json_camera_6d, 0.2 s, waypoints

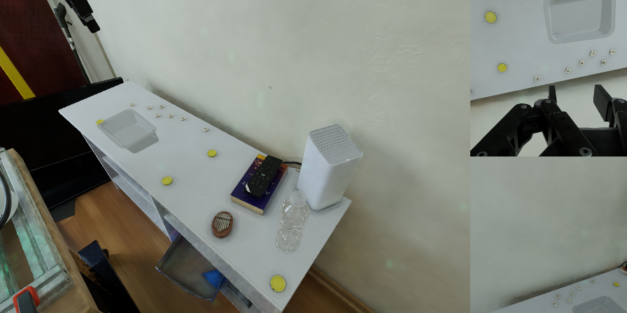R -331 -303 534, 12 52 84, -63 -61 47, 45. Camera 577, -3 -71 -70
{"arm": {"position": [-0.331, -0.303, 0.534], "rotation": [-0.766, 0.589, -0.258, -0.632, -0.615, 0.472], "gripper": 0.045}}

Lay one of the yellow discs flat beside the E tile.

{"arm": {"position": [-0.380, -0.286, 0.619], "rotation": [-0.765, 0.572, -0.295, -0.635, -0.597, 0.490], "gripper": 0.046}}
